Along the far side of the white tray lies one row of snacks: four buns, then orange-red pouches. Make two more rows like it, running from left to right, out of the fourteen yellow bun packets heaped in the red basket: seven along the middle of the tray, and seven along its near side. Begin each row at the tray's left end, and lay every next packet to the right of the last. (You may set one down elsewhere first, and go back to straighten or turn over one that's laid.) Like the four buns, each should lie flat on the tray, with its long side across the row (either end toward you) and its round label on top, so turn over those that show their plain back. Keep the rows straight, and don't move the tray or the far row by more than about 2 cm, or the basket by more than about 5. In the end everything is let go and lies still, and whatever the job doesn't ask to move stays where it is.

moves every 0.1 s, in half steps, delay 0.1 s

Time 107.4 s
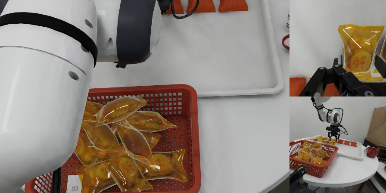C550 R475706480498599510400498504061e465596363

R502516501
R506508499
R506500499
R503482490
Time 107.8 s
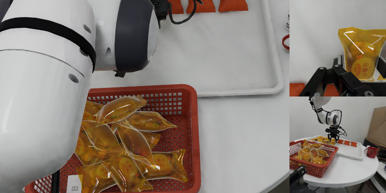C550 R475710480501600510400501505061e464600363

R498470480
R497440469500500503500
R497414456502498504500
R500388422502494510508
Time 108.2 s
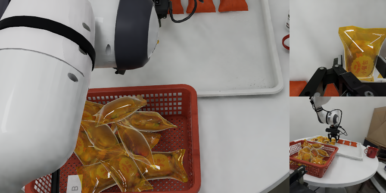C550 R476708480501599511400501505061e465596363

R500372388504492514508
R496372348505486519506
R488386308504482524500
R476426256500476526500
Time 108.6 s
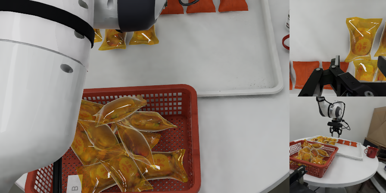C550 R481688479498598519400498505069e470576359

R464460221498474527500
R459484198500474528500
R460494186501472527500
R462502180504474524500
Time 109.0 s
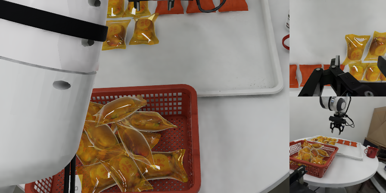C550 R484678460486596523401486497069e480555346

R464506184506474521500
R467506202507476516500
R480494233513478513500
R493486258515480510500
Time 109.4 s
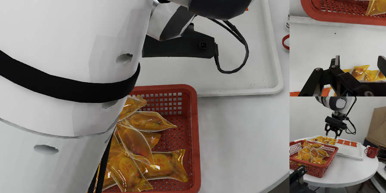C550 R481680424469592524405471487069e494542325

R500484269518482507500
R501490280516482506500
R497498287516482506500
R482518324513484503500
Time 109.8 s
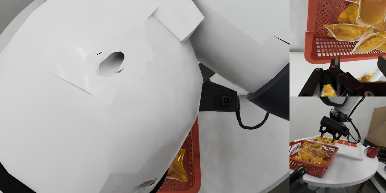C550 R483678395459586529409464478069e505538302

R466536363512486502500
R458532413508488499500
R460520451508490496500
R470510470505492494500
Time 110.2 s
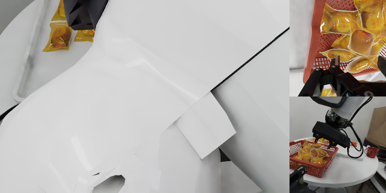C550 R483682378454583532412461473069e509539288

R481506473504492493500
R485506472502492491500
R486506470502492491500
R486504473501494493500
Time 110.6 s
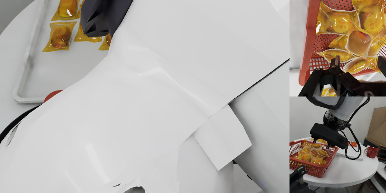C550 R481682377454582533412462471069e510540287

R491502477499496494500
R497498485
R505498491
R507496495
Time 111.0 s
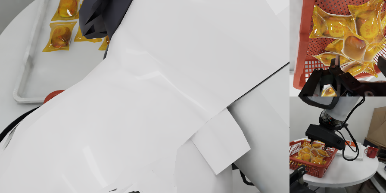C550 R479683375455583533412464469069e510540287

R507498498
hold
hold
hold
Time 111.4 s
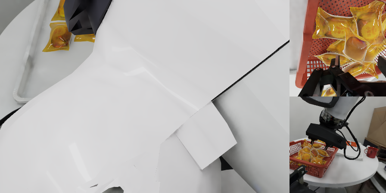C550 R480683374456584532411465469069e509539287

R496500502
R496500502
R496500502
R496500502
R496500502
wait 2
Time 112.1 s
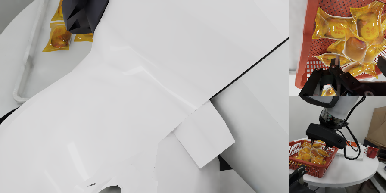C550 R480683374456584532412465469069e509538287

hold
hold
hold
R491524514
R482546522
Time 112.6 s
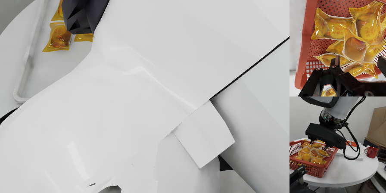C550 R480683374455584532412465469069e509539288

R473566529
R468578538
R468578538
R469574537
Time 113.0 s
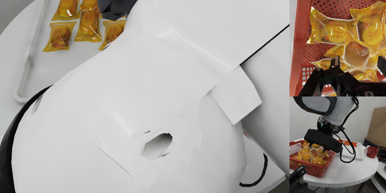C550 R476690376456585530412465469069e512543295

R480560530
R489546522
R497530513503504500460
R502520507503502500460
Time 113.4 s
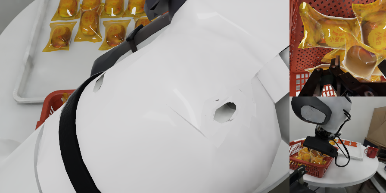C550 R472696379455584530412463469068e517551302

R503514503503502497460
R506510499503502497460
R506510499503502497460
R504508498503502497460
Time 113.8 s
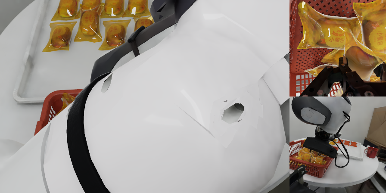C550 R472697380454584531412463470045e517552302

R505508497503502497460
R504506495503502497460
R504506495
R504504493
R504504493
R505502491
R503490487
R504476483
R508458484
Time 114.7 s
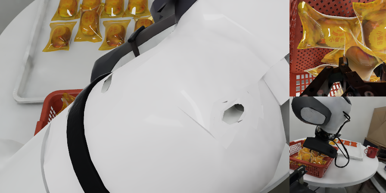C550 R472697380454583531412463470045e517552301

R513444482
R515432482
R517426480
R514446477495498496490
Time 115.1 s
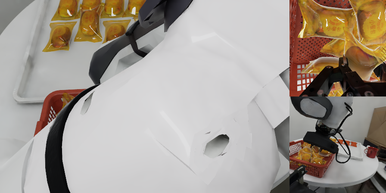C550 R473689381454582534412463470045e515547296

R510470475495498496490
R506490474495498496490
R502498478
R500498484
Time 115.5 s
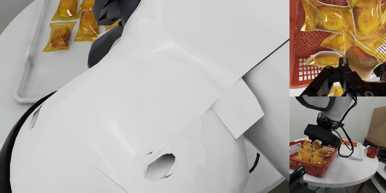C550 R474684380455583533412464470045e511542292

R503498487
R503498490
R504498493
R501500496
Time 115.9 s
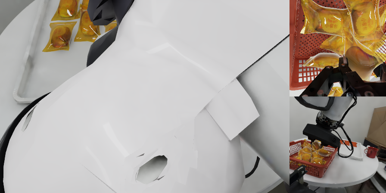C550 R474684378455583532412464470045e511541292

R501500498
hold
hold
hold
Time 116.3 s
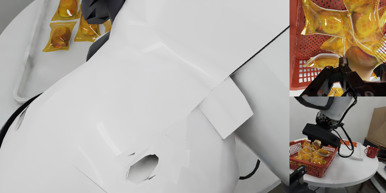C550 R474684378455584532412464470045e510540292

R496480520492510509490
R493458536485520521490
R490444565472534537490
R491438589463544547490
R489444608455550551490
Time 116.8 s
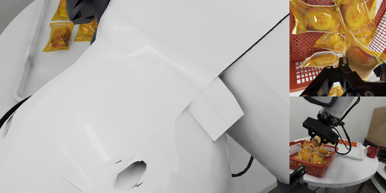C550 R472679381449581528414452483045e509539292

R481452622451552556490
R475464630446552556490
R472476633444552558490
R471488638441550558490
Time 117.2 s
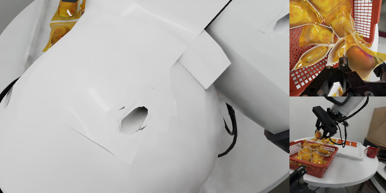C550 R469671395436573522429432518045e507539300

R470498639442550561490
R469510641438548563490
R469518641435548563490
R470530639432544563490
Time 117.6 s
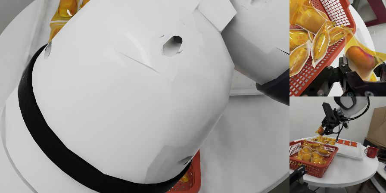C550 R465667411424563517454430555045e508546313

R470540639430542562490
R471554635428538562490
R471566632426536561490
R472584625422532560490
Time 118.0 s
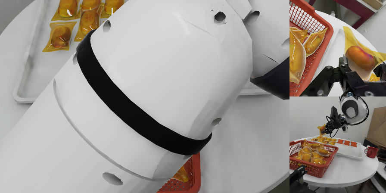C550 R462668427413547512483447583045e510561326

R471600622420528558490
R475618614423524555490
R476634607427520551490
R482642578448516537490
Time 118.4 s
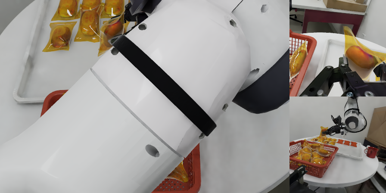C550 R458674441405529507502482598045e507583340

R491644558471514525490
R502620538487512515490
R503598521494508511490
R498576512495506506490e446590518
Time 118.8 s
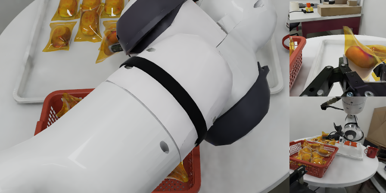C550 R457688449402520507507498600045e500606347

R494566508496504505490e452568517
R488556505497504503540
R486548504499502502540
R493542499499504502540
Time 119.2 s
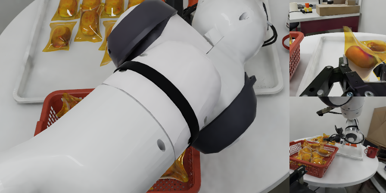C550 R459691450402519508508500600048e497612348

R505538494499504504536
R516534490498504506527
R524532486498504506519
R520532488498506506510
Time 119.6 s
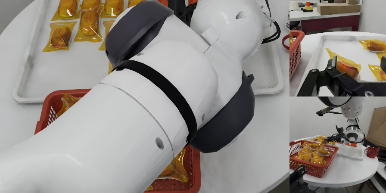C550 R461690450402520507507499600083e496612349

R512536489498506506500
R503526490496506489484e502454507
R498512490495504472484e505388512
R491514490492504444487
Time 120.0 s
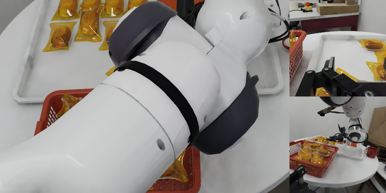C550 R465689450403521508508499600081e497609348

R486518486491502420500
R483526473490500406500
R486536454486498398500
R492546441483500395500
